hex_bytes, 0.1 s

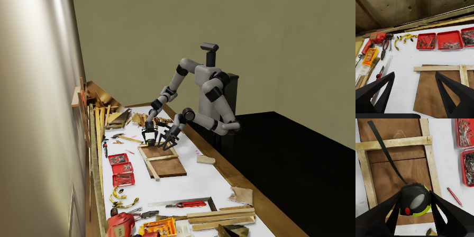R -177 741 1581, 7 92 -40, -99 0 -17, 58. L -86 641 1306, -61 66 -44, -38 25 89, 89. Base. Camera 821, 0 34 94, 100 0 0

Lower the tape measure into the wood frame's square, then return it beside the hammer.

7ED8177F78238117ED816800800800800800800027800800800
